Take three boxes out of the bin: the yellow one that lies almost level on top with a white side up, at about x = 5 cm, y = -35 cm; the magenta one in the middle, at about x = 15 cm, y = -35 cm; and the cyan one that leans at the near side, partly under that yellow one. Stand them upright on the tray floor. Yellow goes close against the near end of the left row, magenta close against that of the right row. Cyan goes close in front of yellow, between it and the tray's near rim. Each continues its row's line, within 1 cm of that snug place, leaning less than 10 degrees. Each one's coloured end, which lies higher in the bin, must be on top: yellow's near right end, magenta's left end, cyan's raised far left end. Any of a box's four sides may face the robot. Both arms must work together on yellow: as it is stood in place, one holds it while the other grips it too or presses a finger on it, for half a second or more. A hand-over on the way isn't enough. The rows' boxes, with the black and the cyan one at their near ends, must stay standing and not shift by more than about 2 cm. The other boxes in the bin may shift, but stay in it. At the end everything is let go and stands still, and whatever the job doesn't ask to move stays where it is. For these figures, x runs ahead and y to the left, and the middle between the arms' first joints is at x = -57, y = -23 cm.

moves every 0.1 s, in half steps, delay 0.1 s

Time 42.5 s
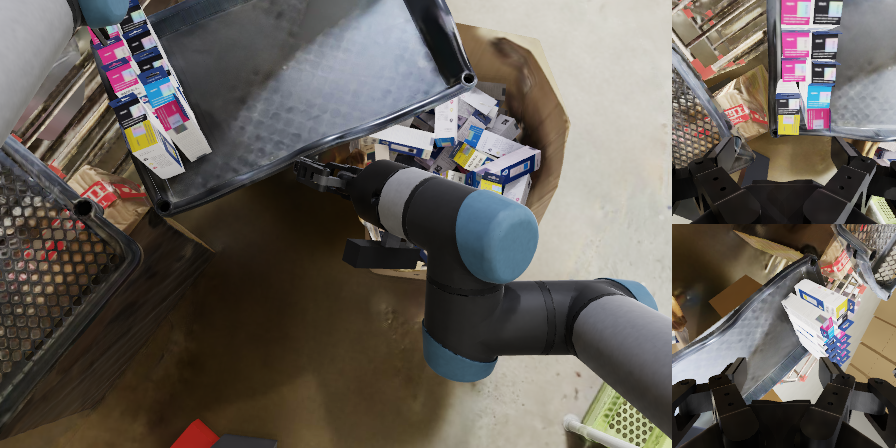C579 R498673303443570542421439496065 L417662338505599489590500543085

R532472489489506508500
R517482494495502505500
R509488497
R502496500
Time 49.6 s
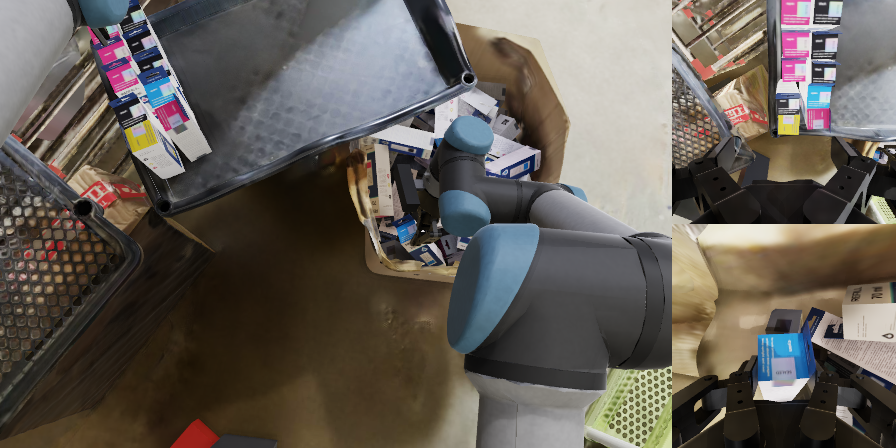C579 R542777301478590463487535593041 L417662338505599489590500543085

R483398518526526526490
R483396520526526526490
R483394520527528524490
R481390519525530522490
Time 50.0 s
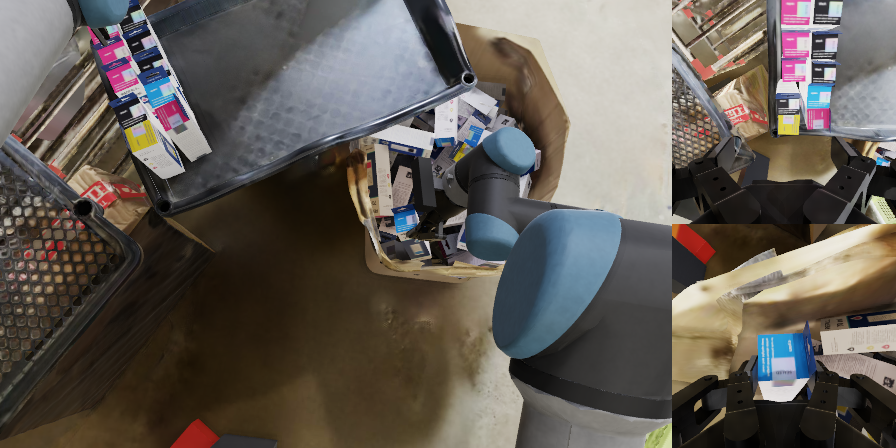C579 R538760303459589482498518598041 L417662338505599489590500543085

R479384521524534518490
R478380523523536511490
R477376529518540505490
R477376531514542500490
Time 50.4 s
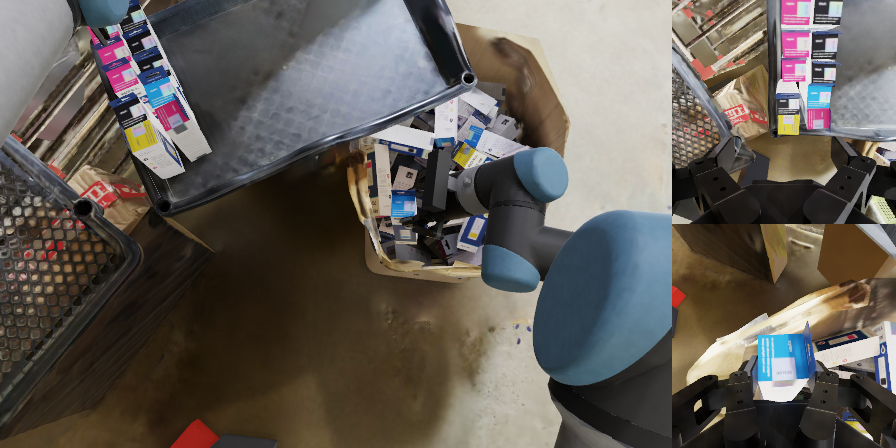C579 R534740306449586505518505598041 L417662338505599489590500543085

R475376531511544496490
R475378529509542493490
R475378529509542491490
R475380529509542491490
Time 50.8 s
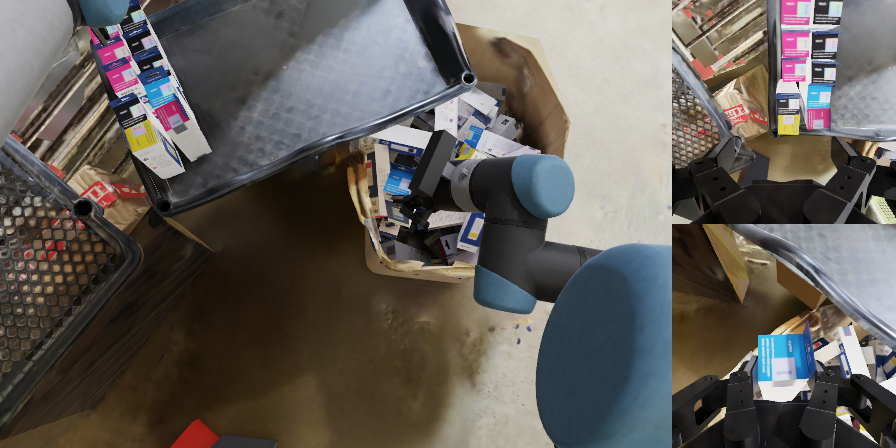C579 R530719311455586524544498590041 L417662338505599489590500543085

R475380529509544491490
R475380529509544493490
R476380527509542493490
R476384525509540493490
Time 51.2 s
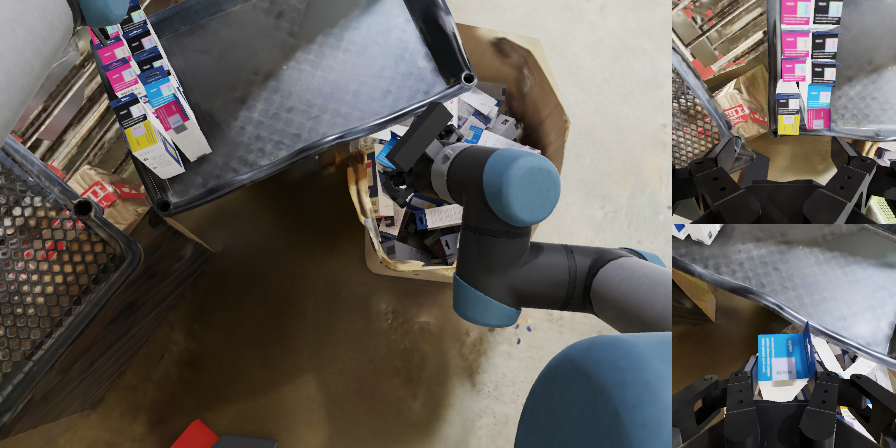C579 R525698316469587539567491574041 L417662338505599489590500543085

R481406519507532493490
R485426516507524495490
R493460509504512499490
R495478505
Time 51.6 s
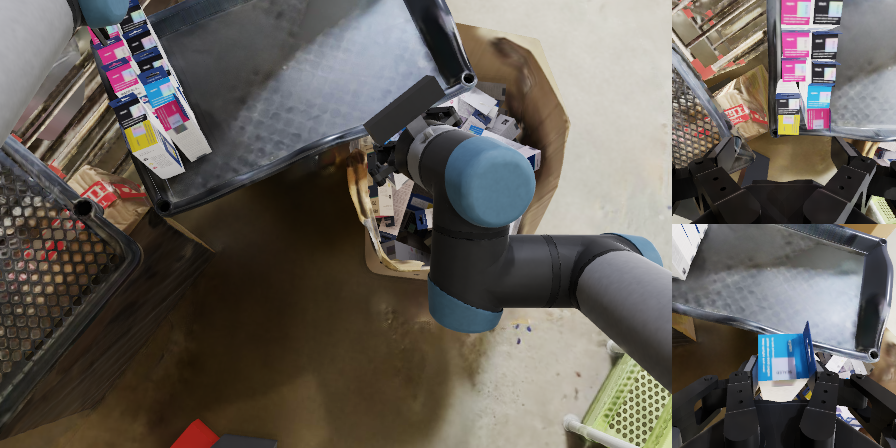C579 R522683319480586547579485559041 L417662338505599489590500543085

R500492502
R500492502
R500492502
R500494502
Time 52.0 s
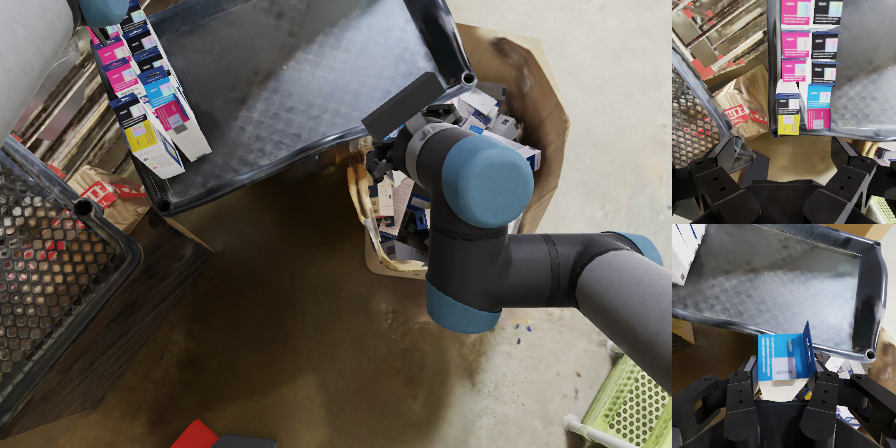C579 R522682319481586548580485558041 L417662338505599489590500543085

hold
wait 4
R487502504
R454508513500504500490
R404518522502508500490
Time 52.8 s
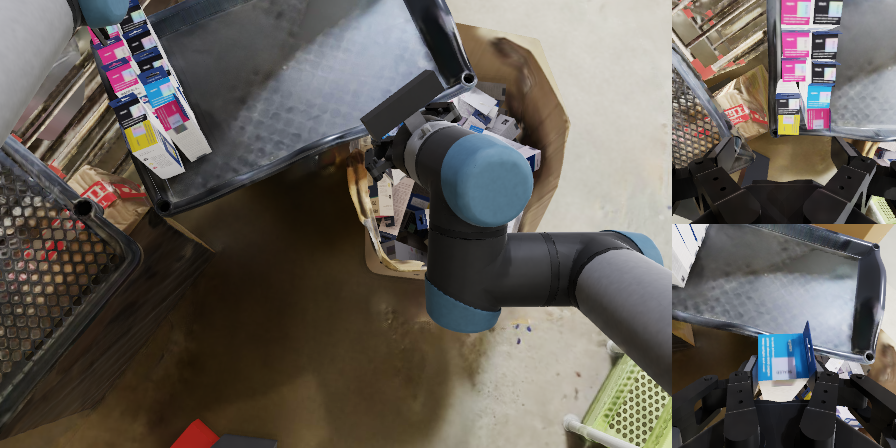C579 R521681320481585548580485558041 L417662338505599489590500543085

R352530526504512503490
R311538522505516505490
R278542509509518507490
R261542491511518510490
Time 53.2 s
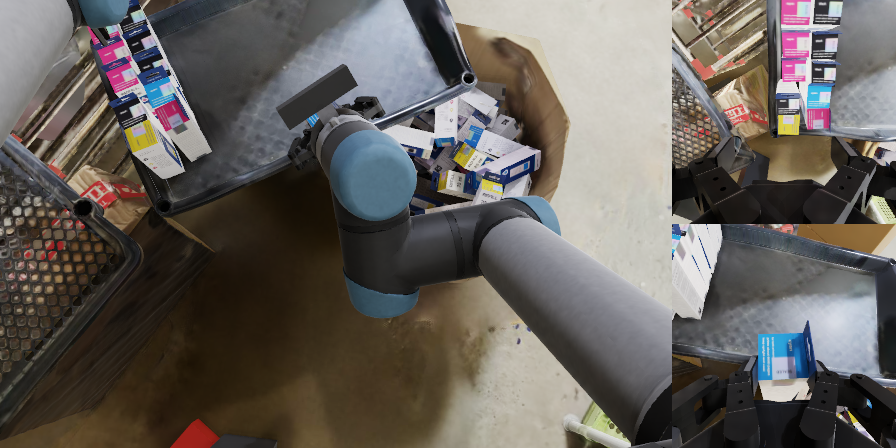C579 R493685324483583553585485551041 L417662338505599489590500543085

R256542470512516514490
R269538451512516516490
R298536442510514516490
R343530444508512513490
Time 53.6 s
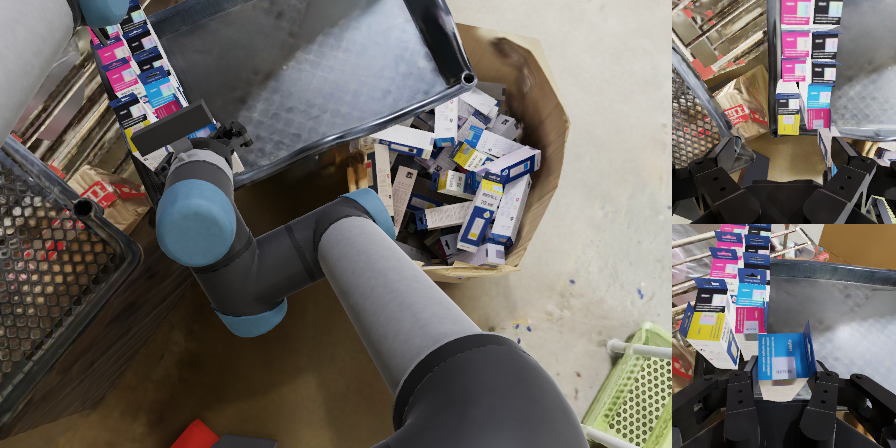C579 R450691319482577561591489541041 L417662338505599489590500543085

R401522459505506509490
R457514479
R491510493
R500510498
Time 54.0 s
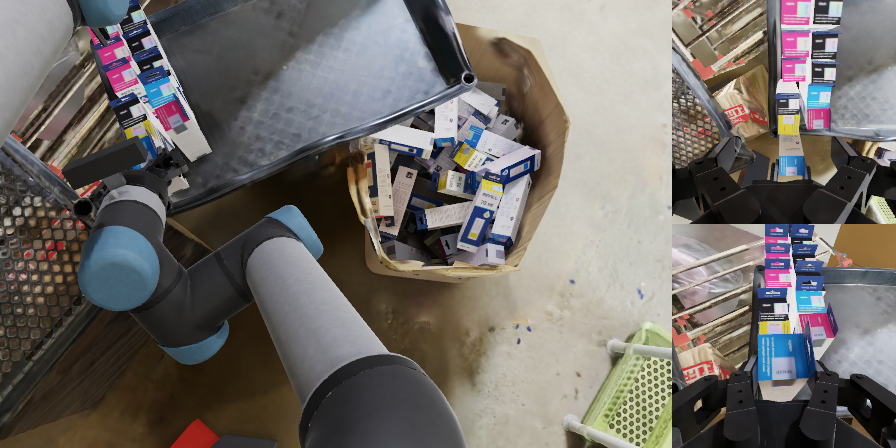C579 R433693313480574564593493537041 L417662338505599489590500543085

R500510498
R502510498
R502510498
R500508498
R500504500
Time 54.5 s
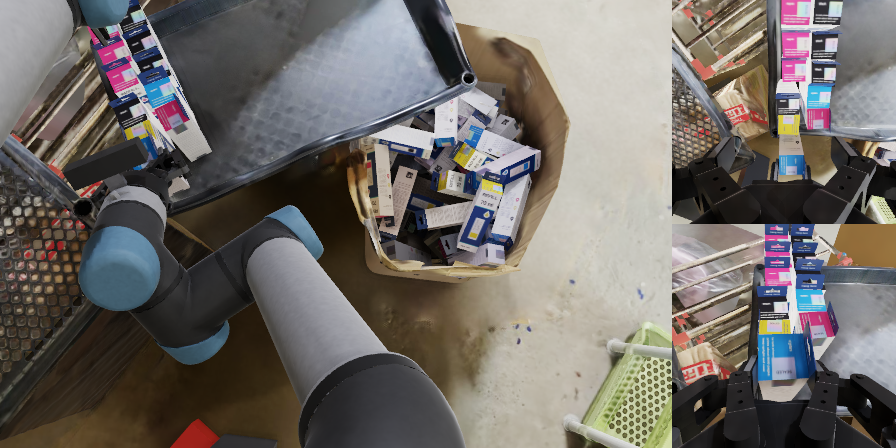C579 R433694312480575564593493537041 L417662338505599489590500543085

hold
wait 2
R498512502
R495522505
R493528507
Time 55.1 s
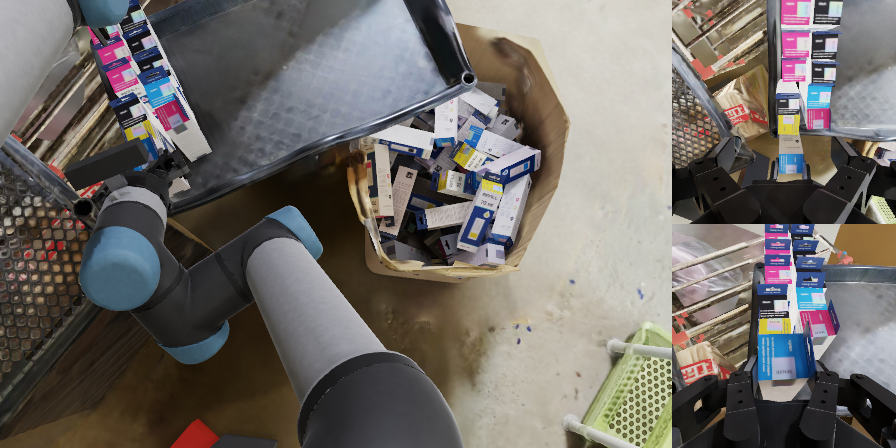C579 R433695313480575564593493537041 L417662338505599489590500543085

R493526507
R493528505498502500490
R493528505
R495530505
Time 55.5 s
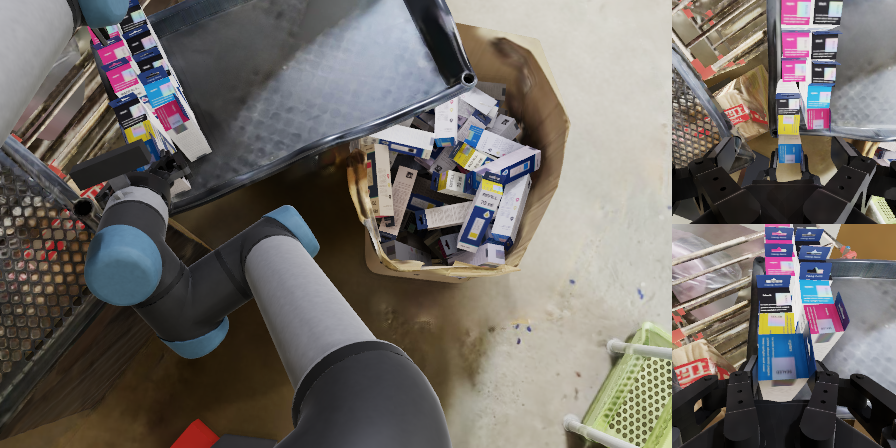C579 R432700314481575563593493537041 L417662338505599489590500543085

R497530504
R498524502
R498516502
R498510502
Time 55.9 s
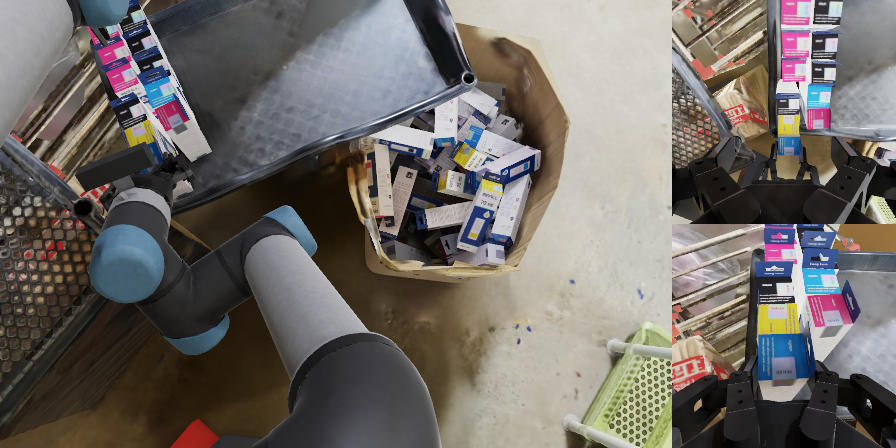C579 R431705315481575563593493536041 L417662338505599489590500543085

R500508500
R500506500
R500504500
R500504500500498500518
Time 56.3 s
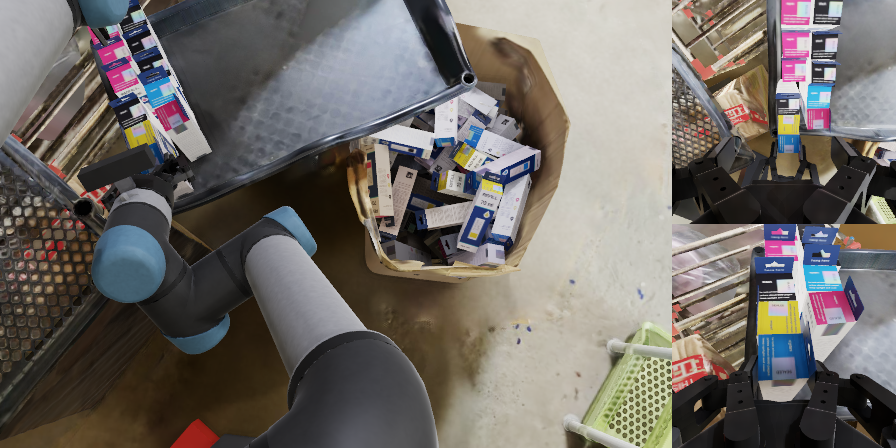C579 R431706315481575563593493536041 L417662338505599489590500543085

R500502500500498500518
R500500500500500500518
R500502500500500500508
hold
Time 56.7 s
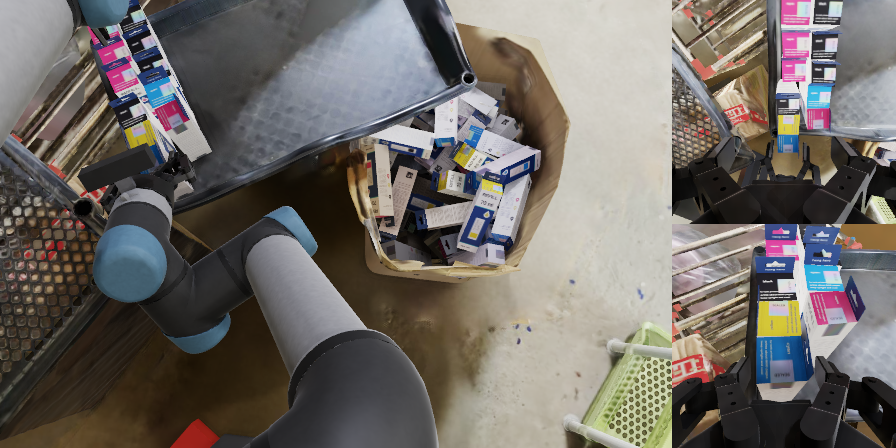C579 R431707315481575563593493537058 L417662338505599489590500543085

hold
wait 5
R503494494
R505490491
R509478481
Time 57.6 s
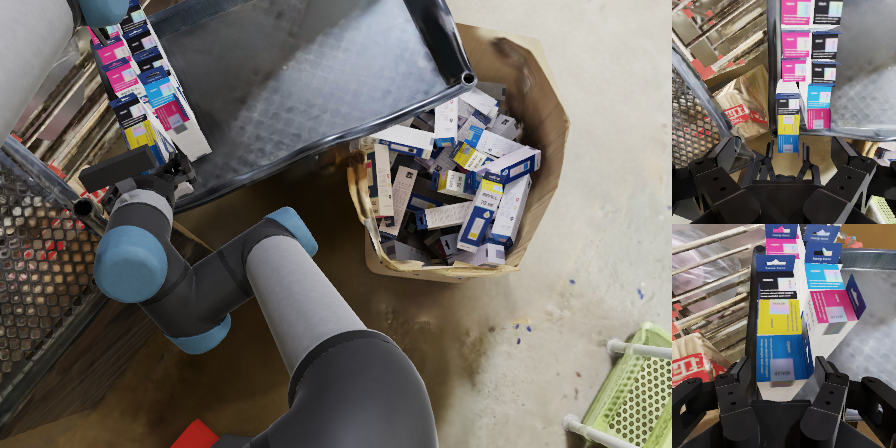C579 R431707314481575563593493537058 L417662338505599489590500543085

R509468477
R517456468
R523448465
R534440459
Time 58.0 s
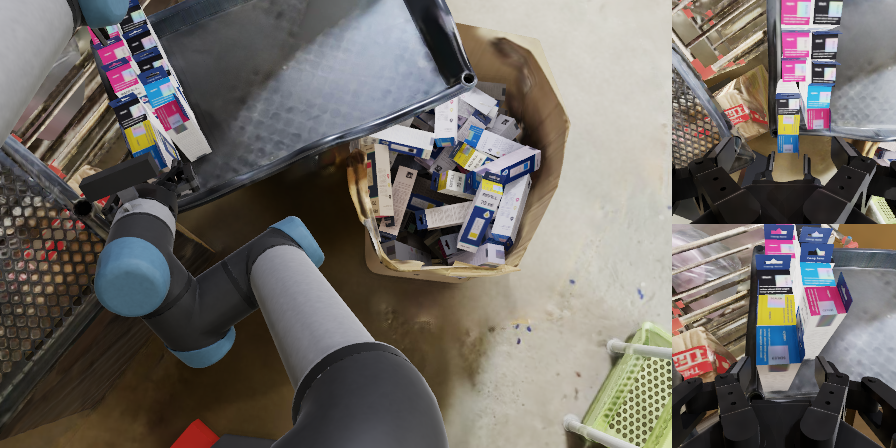C579 R434702309481576563593493537058 L417662338505599489590500543085

R541434458
R544438464
R543444472
R535456481
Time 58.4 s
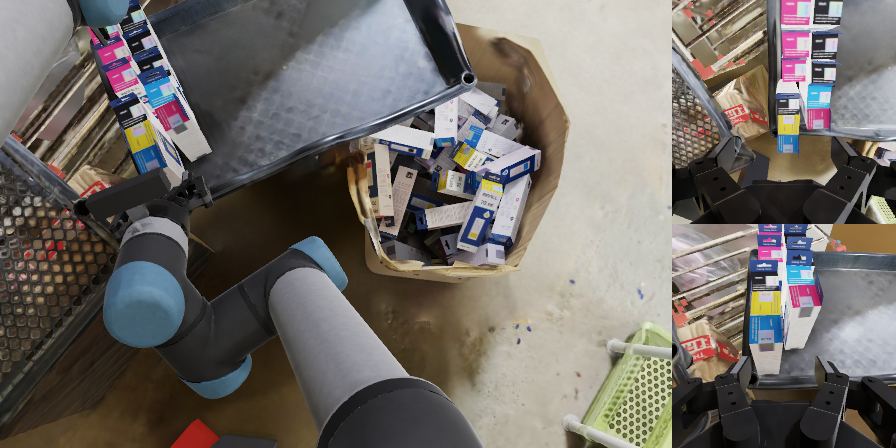C579 R441693302481576563593493537058 L417662338505599489590500543085

R528464486
R515476494
R507486497
R500492500
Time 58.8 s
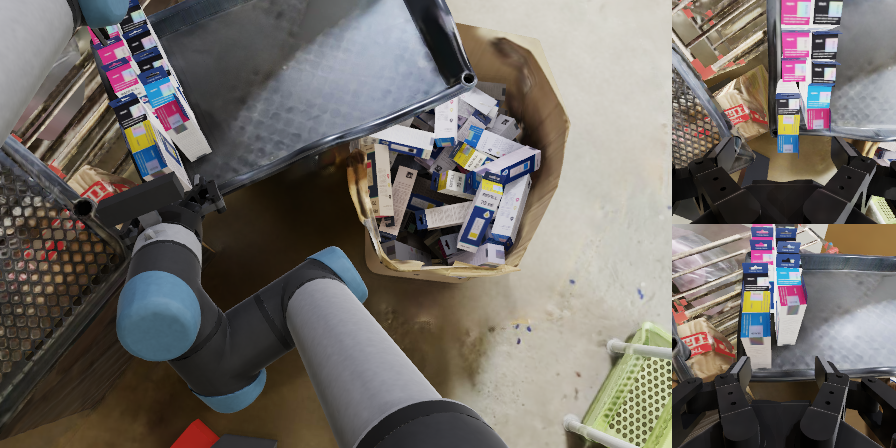C579 R446688300481575563593493537058 L417662338505599489590500543085

R500492500
R500492500
R500492500
R500494500
hold
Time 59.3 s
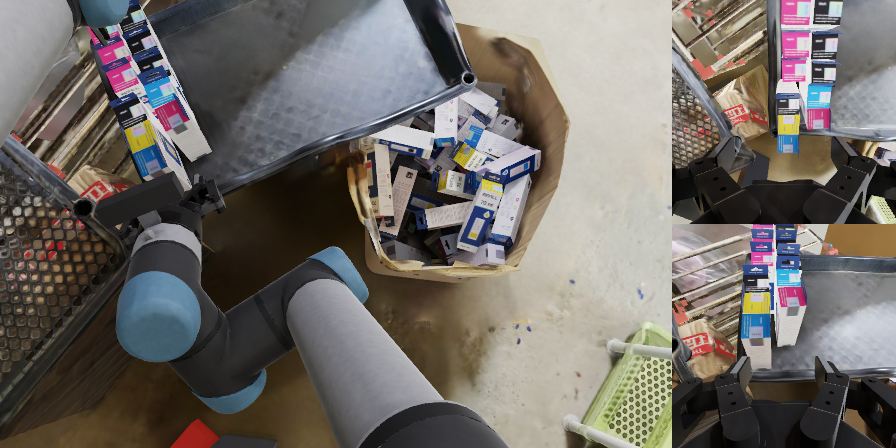C579 R446688300481575563593493537058 L417662338505599489590500543085

hold
hold
hold
hold
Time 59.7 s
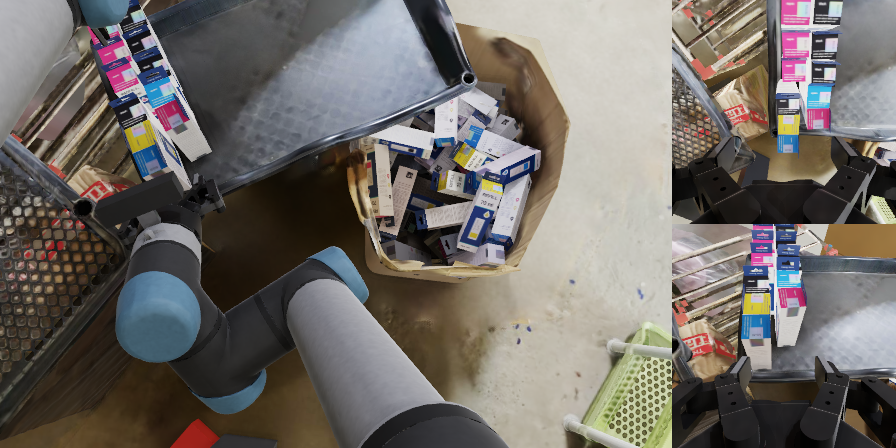C579 R446687300481575563593493537058 L417662338505599489590500543085

hold
hold
hold
hold
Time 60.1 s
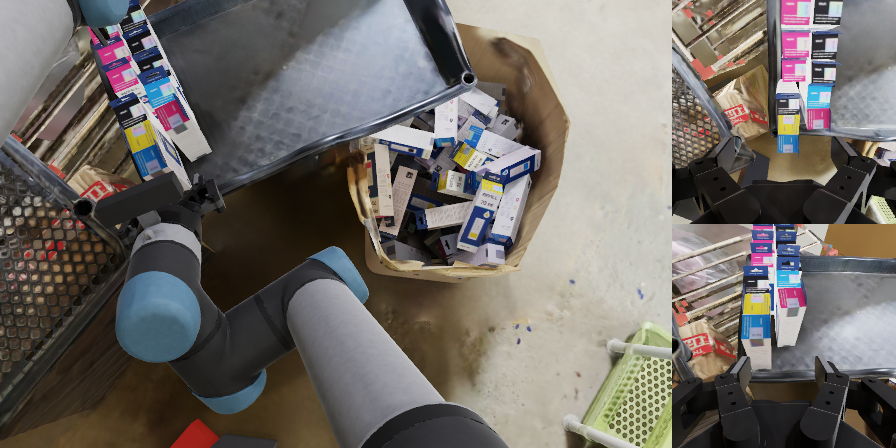C579 R446687300481575563593493537058 L417662338505599489590500543085

hold
hold
hold
hold
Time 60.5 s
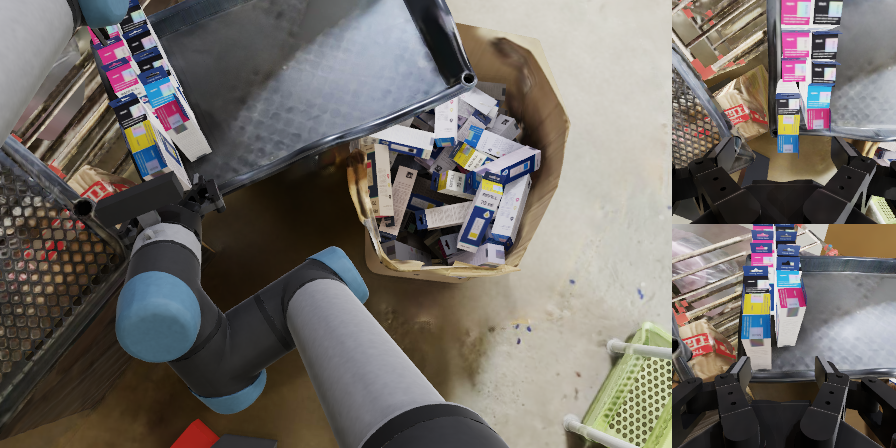C579 R446687300481575563593493537058 L417662338505599489590500543085

done
